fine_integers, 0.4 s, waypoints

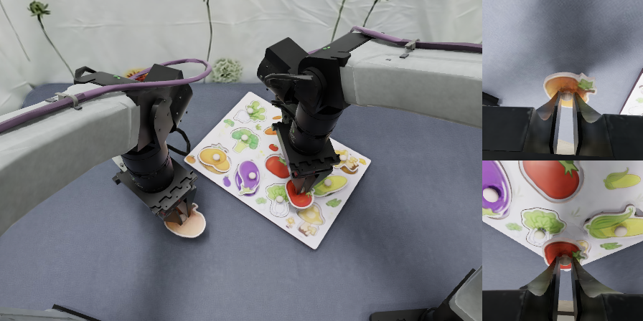R 241 -69 59, 3 1 -100, 15 -99 -1, 12. L 199 140 59, 0 0 -100, 70 -71 0, 13. Camera -8 72 584, 50 -7 -86, -7 -100 4
24054,-6918,5948,-31201,-2329,-455,1222,19882,13962,5942,-29046,-11919,-39,1300

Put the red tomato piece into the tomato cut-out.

29313,-4919,6341,-30154,-8003,-245,0,19860,13944,5951,-29046,-11919,-40,0
